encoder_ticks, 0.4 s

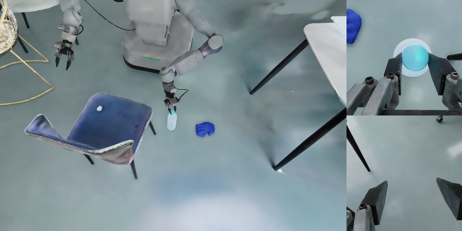R joints 31 1 -65 119 116 -28 44, 540 -416 530, 76 -12 -64, -15 -99 0, 66. L joints 0 -41 60 -96 -133 -4 -71, 523 281 237, 35 25 -90, 57 -82 -1, 30. Camera 1358 371 1610, -51 -5 -86, -19 98 6
2403,2054,1303,3401,3365,1733,2550,66,2042,1578,2735,960,529,2002,1238,30

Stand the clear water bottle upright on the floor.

2403,2054,1303,3401,3365,1733,2550,67,2037,1566,2770,983,525,1988,1267,0
